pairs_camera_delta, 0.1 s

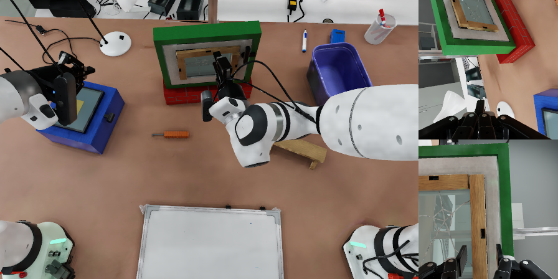R 24 -244 798, -29 -89 35, 2 -37 -93, 44. L -325 -189 706, 38 -46 80, -27 78 57, 0. Camera 927, 1 -38 -93

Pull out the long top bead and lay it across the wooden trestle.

R: position x=-4 y=-10 z=+9 rotation rx=-0.8 ry=+0.5 rz=-0.6 grip=+1 | L: position x=+0 y=+0 z=+0 rotation rx=+0.0 ry=+0.0 rz=+0.1 grip=-1
